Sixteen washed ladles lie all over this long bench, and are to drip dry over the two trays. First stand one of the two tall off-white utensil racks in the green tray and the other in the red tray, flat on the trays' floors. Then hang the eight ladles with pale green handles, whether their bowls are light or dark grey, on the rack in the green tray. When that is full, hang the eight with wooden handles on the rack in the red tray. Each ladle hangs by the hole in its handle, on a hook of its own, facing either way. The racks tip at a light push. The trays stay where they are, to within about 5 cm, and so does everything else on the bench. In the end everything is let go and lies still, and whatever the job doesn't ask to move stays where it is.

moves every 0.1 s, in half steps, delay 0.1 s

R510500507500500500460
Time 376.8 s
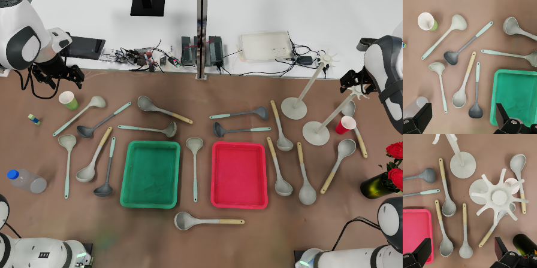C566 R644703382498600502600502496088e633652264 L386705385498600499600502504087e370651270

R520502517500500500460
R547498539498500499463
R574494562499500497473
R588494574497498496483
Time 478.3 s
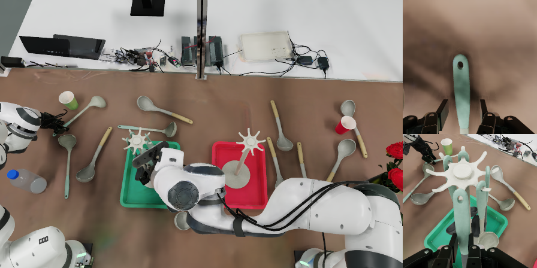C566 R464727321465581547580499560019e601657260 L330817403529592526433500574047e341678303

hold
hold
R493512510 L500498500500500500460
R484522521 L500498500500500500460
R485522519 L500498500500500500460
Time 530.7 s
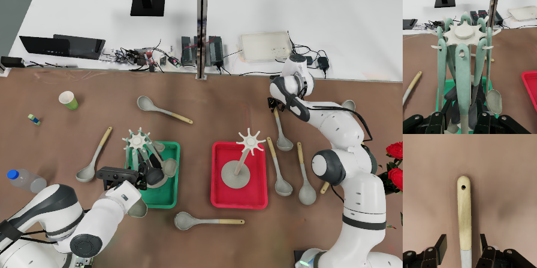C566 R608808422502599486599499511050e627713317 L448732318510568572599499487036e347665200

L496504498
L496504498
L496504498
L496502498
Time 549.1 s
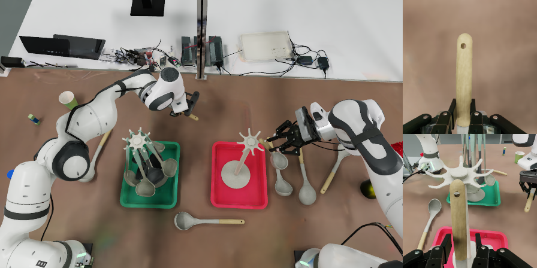C566 R571731342423564494492500600037e621649233 L482791411507599512457513411020e395703318

R578528546496538435500 L549362399485514481490
R572552552493546428508 L549354399483514477490
R566570555489550426508 L550354397482512475490
R559590556486554432507 L552356397477512470490
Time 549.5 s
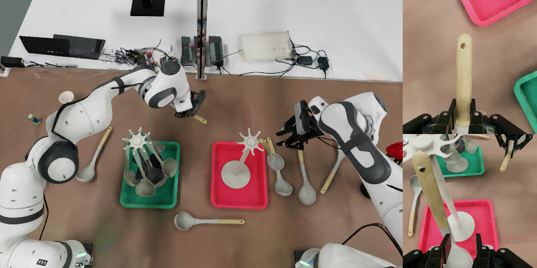C566 R581736350446584505510501599042e619649232 L493772397516599504451511413020e393693314

R553602558484556437500 L558362395477512467490
R551606554481558447500 L564366396472512463490
R548604550479556455500 L569370396471510460490
R544596546479556462500 L577372398465510454490
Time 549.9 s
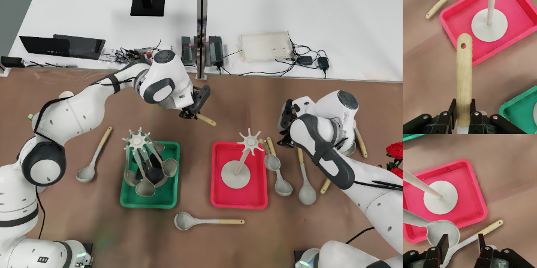C566 R588750357478597508537500593045e617649238 L503752382532594490447509416020e390687312

R541590542479556466500 L581374398462510448490
R537588538479556471500 L583384408460512447490
R532588533477556474500 L582396419458512446490e483520518
R530598529475560475500 L572426441463508454490
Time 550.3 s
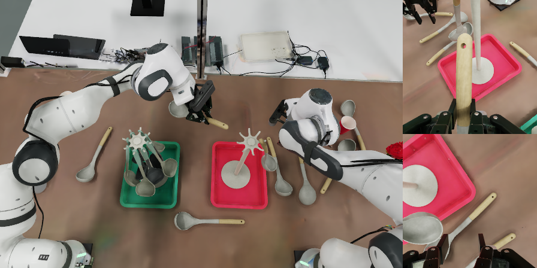C566 R595764361499600502560499580045e623650253 L515734367550582472443507418020e387686312

R528606524470564475500 L563446459469504461490
R520616522463568476500 L551464480477500470490
R514624521459572476500 L542472493485496476490
R508624523456570477500 L534474504490494481490
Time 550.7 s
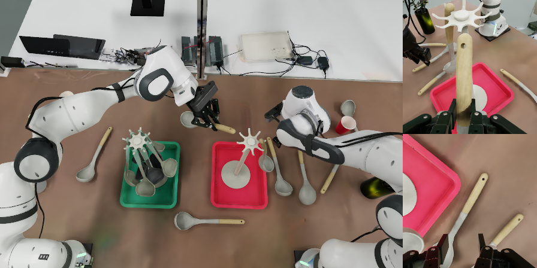C566 R599779363510599486581500558045e634657274 L522730358558570458438504421020e387689314

R504620522455568478500 L528474508493492483490
R502606522458560480500 L524472510494492486490
R502594522462552482500 L521472511496492486490
R501572519472538485500 L519472512497492489490
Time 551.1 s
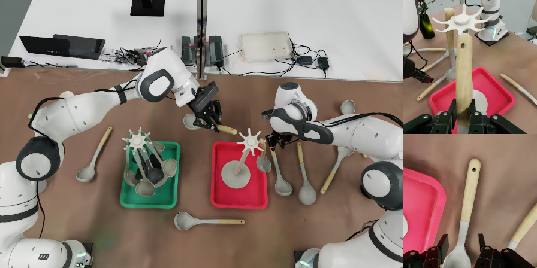C566 R599797363509592462596503530045e638673295 L524730357560567456438504422020e387690315

R501554516479530489500 L519472512497492489490
R501528512487520491500 L519472512497492489490
R503508506490512493500 L513478509496492491490
R504494505495508493500 L507486508497494494490
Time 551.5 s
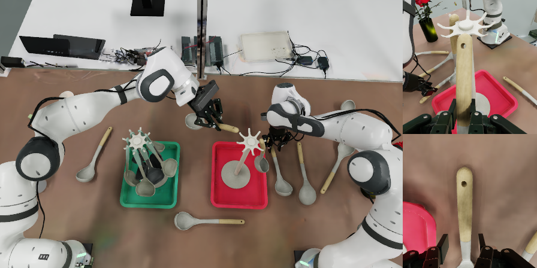C566 R598808365506588452599502517045e638685305 L526728358562565457440505420020e387690315

R508486502497506494500 L502494505
R509484500497504494500
R510484498497504494500
R509484496497504494500 L498502495
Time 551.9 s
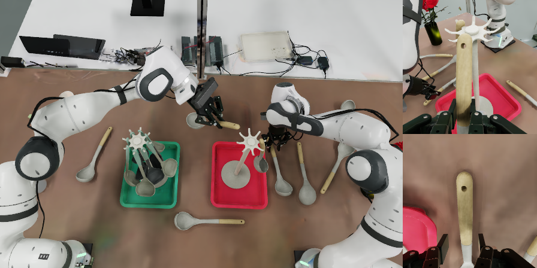C566 R598809366506587451599502516045e638687306 L527727359565563458441506419020e387690315

R509486496497504494500 L498502495
R506488497498504495500 L498502495
R505492498
R504494497
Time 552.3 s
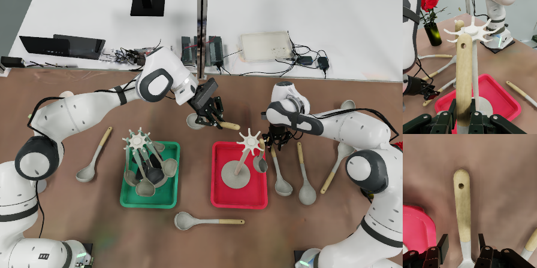C566 R598807366506587450599501514045e638687306 L527727358565563457441506419020e386691315

R504496497
R504496497
R503496499
R503496499
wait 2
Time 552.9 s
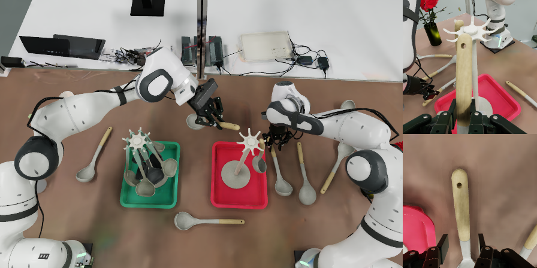C566 R599807366507586450599500513045e637687306 L527727358565563457441506419020e386690315

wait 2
R500502496
R500502496
R500502496
R500502496
hold
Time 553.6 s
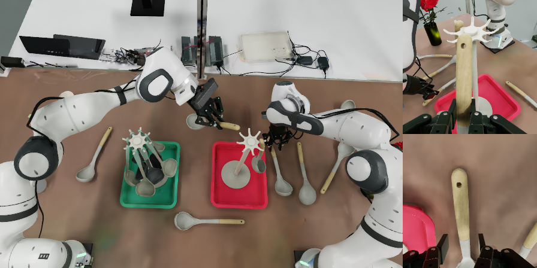C566 R599807366507586450599500513045e637687306 L527727358565563457442506419020e386690315

hold
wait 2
R501516503 L507506495
R503534504 L515512488
R500546504 L518512487
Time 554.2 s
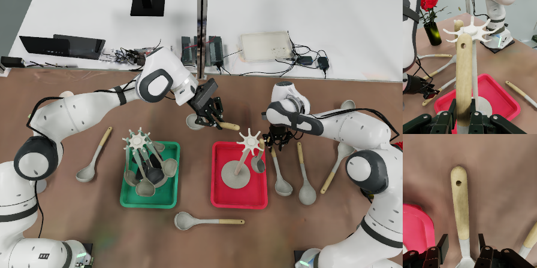C566 R599807365508586450599499514045e637687306 L527727358565563457442506419020e386690315

R496554507 L519512485
R494550508 L515506492
R493546510 L511504497
R493536510 L509502500
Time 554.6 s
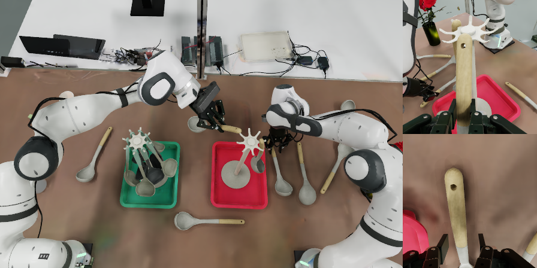C566 R600812364507586449599499513045e637688307 L528728356565563457441505419020e386690315

R494528511 L508502502
R493522512 L508502502
R495518513 L506502501
R495518513 L506500501
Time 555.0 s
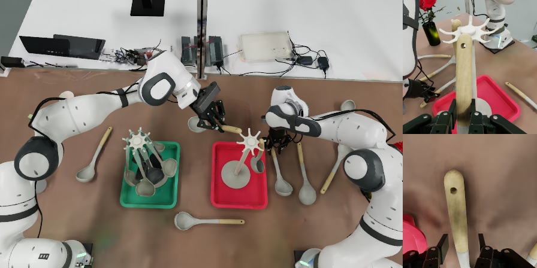C566 R600813364507586449599500513045e637689308 L528728356565563457441505419020e386690315

R495518513 L505500503
R495518513 L504498502
R496516512 L503498504
R497512510 L500496504
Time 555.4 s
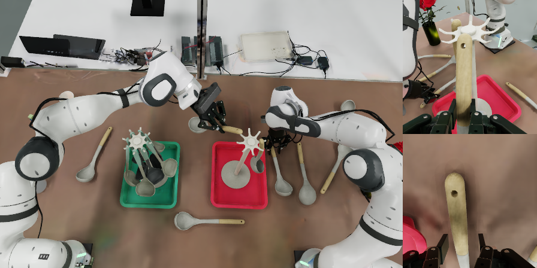C566 R599814364507586450599500513045e637690308 L529729355565563457441505419020e387690315

R498506508 L500498504
R498502508
R497498505
R496498503
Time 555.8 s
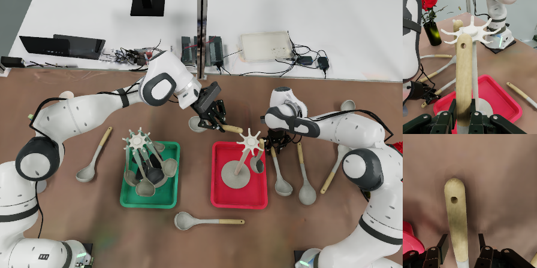C566 R599816365507587450599500514045e637691309 L529728356565563458442506419020e387690315

R497496501
hold
hold
R500498496
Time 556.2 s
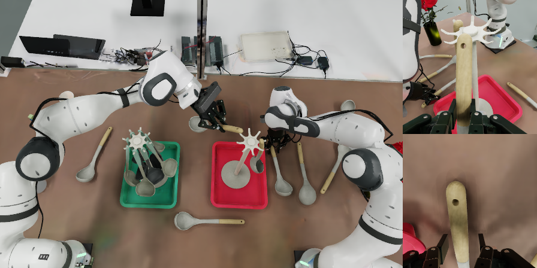C566 R599816366507587451599500514045e637691309 L529728356565563458442506419020e387690315

R500498496
R500498496
R502498496
R502498496
R502498496
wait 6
R502500501500500500460 L514518487
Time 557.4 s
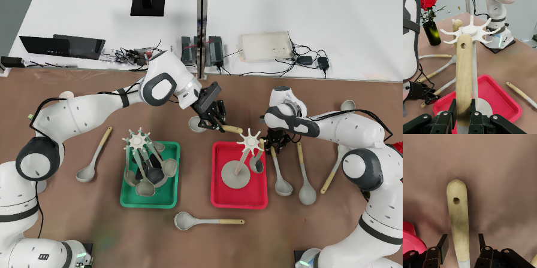C566 R599816365507586450599500514045e637691309 L529729356565564458442506419020e387690315

R502500501500500500460 L529534475
R502500501500500500460 L528534476
R500500500500500500468 L525526482
R500500500500500500478 L517516493
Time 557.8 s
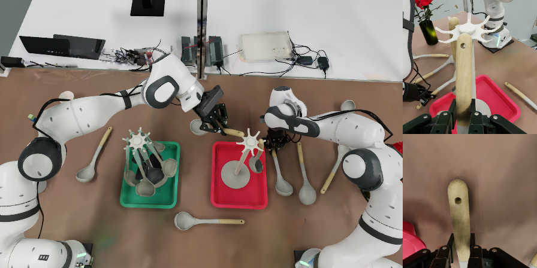C566 R599816365507586450599500514022e637691309 L531731353563564456440504420020e388691315

R500500500500500500479 L509510500
R500500500500500500479 L507508504
R500500500500500500479 L507508504
L506506501
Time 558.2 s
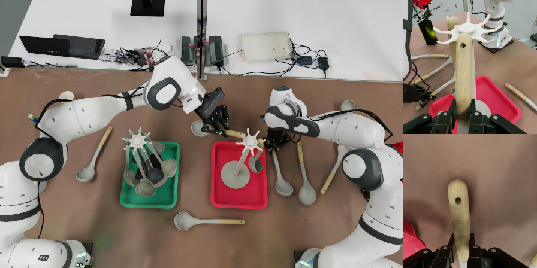C566 R599816365507586450599500514021e637691309 L532732353564564457441505420020e389691315

L503506499
L500506500
L496506498
L496506498
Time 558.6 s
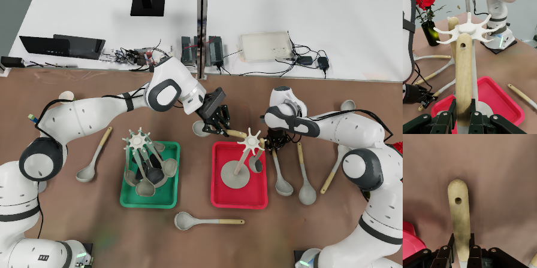C566 R599816365507586450599500514021e637691309 L533732353565563458442506419020e389691315

L496506498
L498504499
L500504500
hold
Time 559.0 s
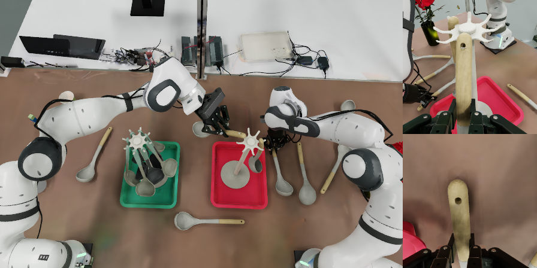C566 R599816365507586450599500514021e637691309 L533733352565563458442506419020e388691315

hold
hold
hold
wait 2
L501500503500500500516
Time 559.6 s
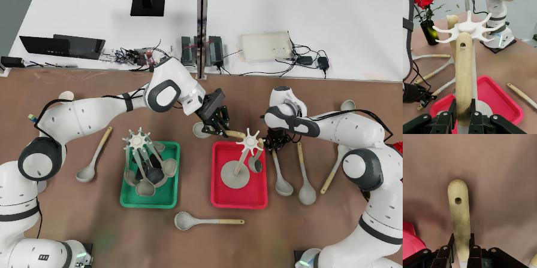C566 R599816365507586450599500514021e637691309 L533733352565564458441506419020e388691315

L501500503500500500516
L501498503500500500516
L503496499500500500508
L503492499
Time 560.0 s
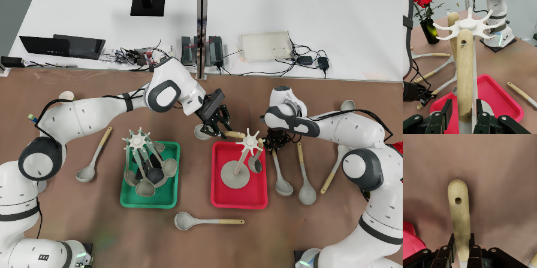C566 R599816365507586450599500514021e637691309 L532734353564564458441506419037e388691315

L503490499
L503490499
L503492499
L500492500
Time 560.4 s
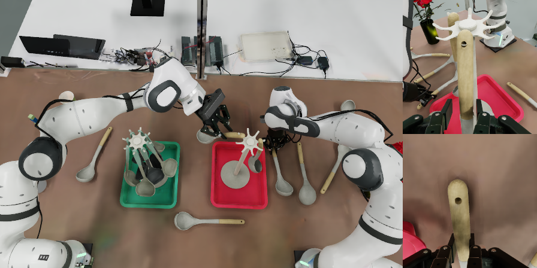C566 R599816365507586450599500514021e637691309 L533734353564564458441506419036e388691315

L500494500
L498496499
R501470498 L498496499
R502440496
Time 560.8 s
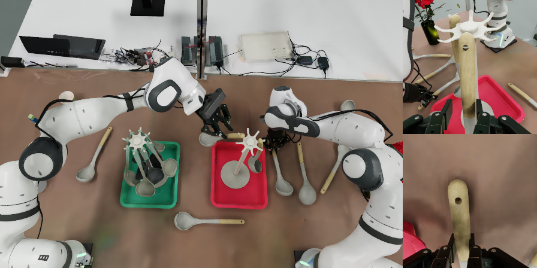C566 R599816365507586450599500514021e637690308 L533733353565564458442506419036e389691315

R507394486506500501490 L491494500
R513356475511498501490 L486490501501500503500
R519358451520496501490 L473486490508496511500
R524376425526494502490 L460482481513492518500
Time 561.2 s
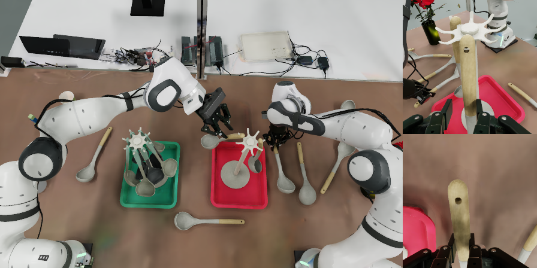C566 R599804367506588453599500514021e639684304 L533732353565564459442506419036e388690314

R522380403532488503490 L447492447525484538500
R521378391537484504490 L438506417535476553500
R516368389541480504490 L448538384541472563514
R513362389544478503490 L456566366542470565514
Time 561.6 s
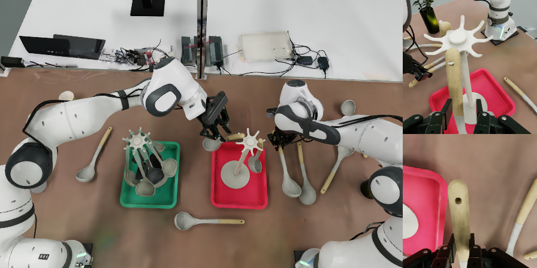C566 R598786359505594465598502519021e638665285 L530728345557576468447504416038e387680307

R510364392546476502490 L472598365538472561510
R507368397549476501490 L484616372531472553500
R502366402557472503490 L496632384524474544500
R497358408562470506490 L502642394520474540500
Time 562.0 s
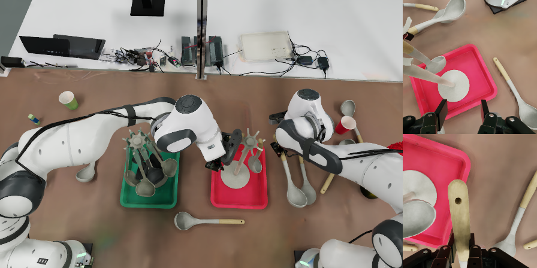C566 R593767344502598480595505531021e624651253 L528738322533593487457503410050e393667292

R490348409569466511490 L506652404514474537500
R482340409574464519490 L510658408511474535500
R465344412574458528490 L513666412506474532500
R453356414573454534490 L514674414503474533500
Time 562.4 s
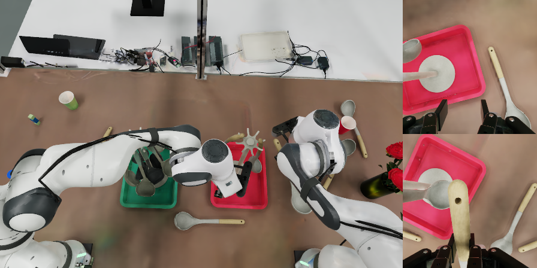C566 R587747331497600505588501547021e613654214 L530757307517599499471504404050e403668285

R438384433563454535490 L514680417501474532500
R429406451554454535490 L517680421498474533500
R435442477540462530490 L518672423498474530500
R446466496530472525490 L519664426498474530500
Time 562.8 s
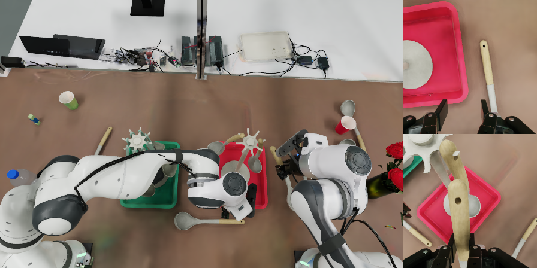C566 R577729321479593529576497566021e621666186 L532781294502600503486503401050e416677284

R462486512519482519490 L517644439498478526500
R473496517515488515490 L515626451497484523500
R483496520511492513490 L510596469498490517500
R486496518511494510490 L505574482498494512500
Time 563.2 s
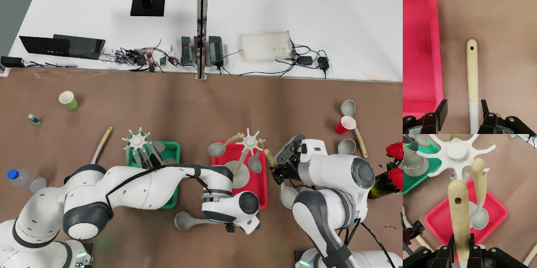C566 R571728320471590533570496571021e625669183 L534799284491600502498501400050e428689282

R488494514509494509490 L500552491498498508500
R489490512509496509490 L496538495498502508500
R490490511509496509490 L492528494499504506500
R492488511509496509490 L490526493499504506500
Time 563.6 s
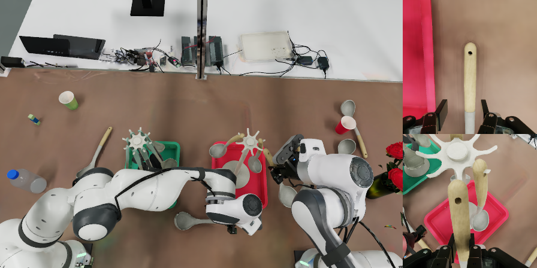C566 R571729320470590533569496572021e626668184 L535805284489599501501501400050e431694282

R492488511509496509490 L489524490499504506500
R494490508505496507490 L489526490499506506500
R498494504503498506490 L489526490499506506500
R501496503 L492524489497504505500
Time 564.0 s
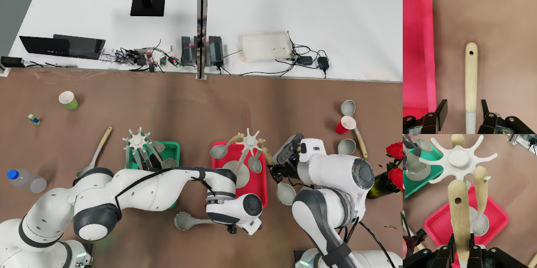C566 R569728322467588535568496573021e626668184 L535805284488599501501501400050e431694282

L496516491498504504500
L500508496
hold
L501494498
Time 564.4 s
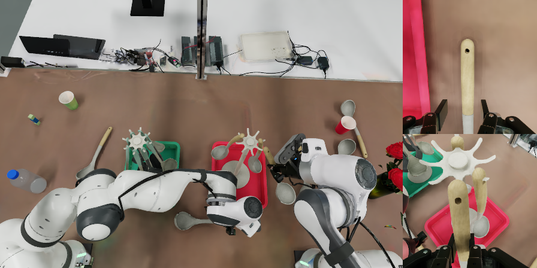C566 R570727322466587536568497573021e627668184 L534809283486599501500501400050e432696282

L500494500
L498496499
hold
hold
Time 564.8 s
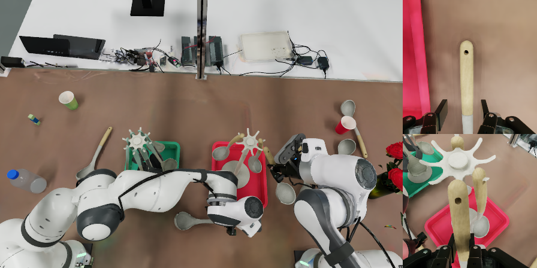C566 R570727322466587536568497573021e627668184 L535808283486599501499501400050e432696282

hold
hold
hold
hold
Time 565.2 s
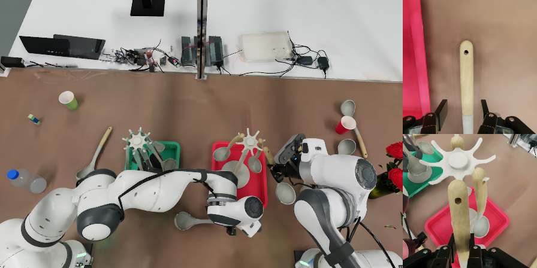C566 R570727322466587536568497573021e627668184 L535808283486599501499501400050e432696282

hold
hold
hold
hold
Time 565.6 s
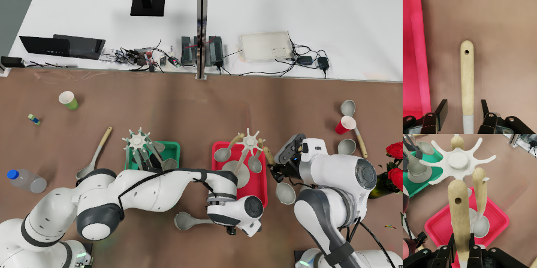C566 R570727322466587536568497573021e627668184 L535808283486599501499501400050e432696282

hold
hold
R497502501 L503514499
R495506504 L508530498
R494506506 L511540497
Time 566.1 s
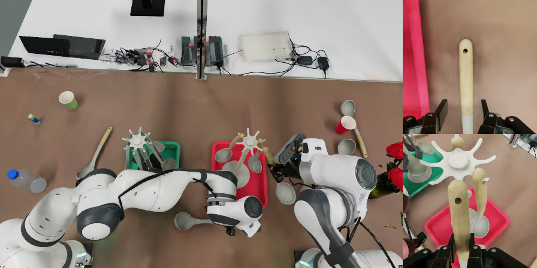C566 R570727322466587536568497573021e627668184 L534808282486599501499500400050e432697282

R494508508 L514550496
R494508508 L517546498
R494508508 L521540500
R494506506 L521530502
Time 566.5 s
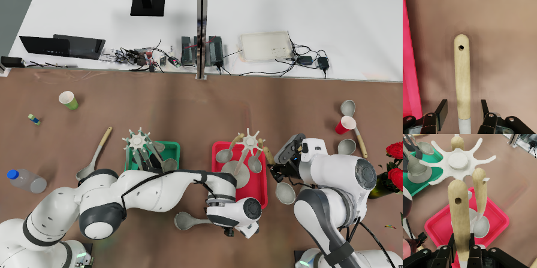C566 R569728322466587536568497573021e627667184 L532813281484599500498500400050e433699283

R494506506 L520522504503496495500
R497506505 L520516504503496495500
R497504505 L522512505503496495500
L523512503503496495500
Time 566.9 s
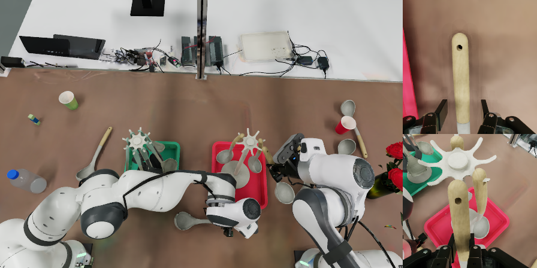C566 R569728323466587536568497573021e627667185 L532815281484599500498499400050e433700283

L523512503503496495500
L523512503503496495500
R500496500 L520510501503496495500
R500496500 L515508501
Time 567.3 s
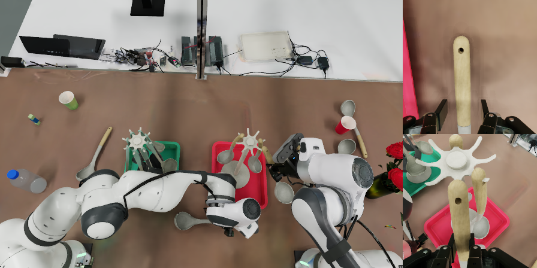C566 R569729323466587536568497573021e627666185 L533816282485599500499500400050e434700283

R500496500 L509504500
R500496500 L506502501
R500496500
hold
